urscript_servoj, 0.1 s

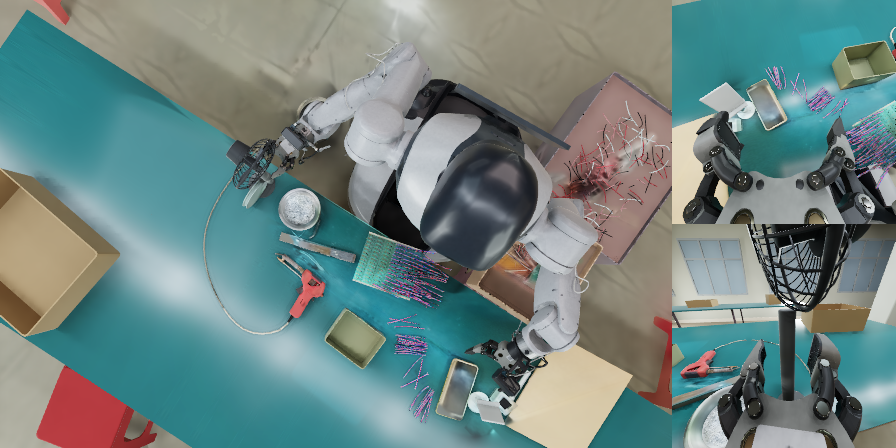R joints -139 -87 122 -102 -70 -19 -56, 176 -480 206, 92 -24 30, -25 -97 1, 63. L joints 109 -81 -122 -133 52 -31 -60, 354 338 217, 78 -23 -58, -28 -96 1, 121. Camera 287 -180 1649, -6 -3 -100, -51 86 0
servoj([-2.4234, -1.5170, 2.1369, -1.7775, -1.2163, -0.3393, -0.9772]) # right
rq_move(122) # right
servoj([1.9052, -1.4175, -2.1281, -2.3285, 0.9077, -0.5339, -1.0510]) # left
rq_move(0) # left

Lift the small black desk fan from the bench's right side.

servoj([-2.4060, -1.5083, 2.1420, -1.7963, -1.2049, -0.3292, -0.9412]) # right
rq_move(125) # right
